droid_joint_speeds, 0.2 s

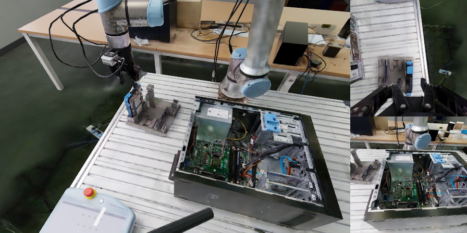R joints 18 -82 102 -111 -89 -245, 290 -463 204, 0 0 -100, -13 -99 0, 56. Camera 830 -130 674, -64 -16 -75, -24 97 0

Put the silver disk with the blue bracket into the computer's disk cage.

[0.00, 0.10, 0.18, -0.28, 0.00, 0.00, 0.37]
